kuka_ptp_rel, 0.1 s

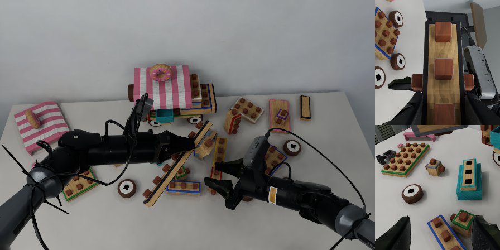R joints 17 81 -28 -68 -44 55, 274 -63 170, 45 81 -37, 80 -55 -23, 46. L joints -16 90 -60 -86 58 36, 303 5 262, 17 -93 -32, -21 -35 91, 31. Camera 14 15 800, 54 -3 -84, -5 -100 0

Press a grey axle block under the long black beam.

R: PTP_REL {A1 0.13, A2 0.01, A3 0.07, A4 0.49, A5 -0.12, A6 -0.31}
R: GRIP(45.5)
L: PTP_REL {A1 -0.33, A2 0.60, A3 1.54, A4 -0.38, A5 -0.69, A6 0.64}
L: GRIP(0.0)
